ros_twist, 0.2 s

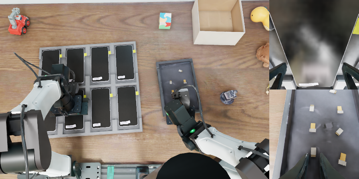R 251 -136 21, 66 3 -75, 7 -100 2, 20. L 224 269 21, -11 0 -99, 6 -100 0, 92. Camera 18 15 885, 33 1 -94, 0 -100 -2

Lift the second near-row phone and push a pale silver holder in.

right_twist: {linear: {x: 0.013, y: 0.005, z: 0.017}, angular: {x: 0.00, y: 0.00, z: 0.00}}
right_gripper: {position: 0.020}
left_twist: {linear: {x: 0.000, y: 0.000, z: 0.000}, angular: {x: 0.00, y: 0.00, z: 0.00}}
left_gripper: {position: 0.092}
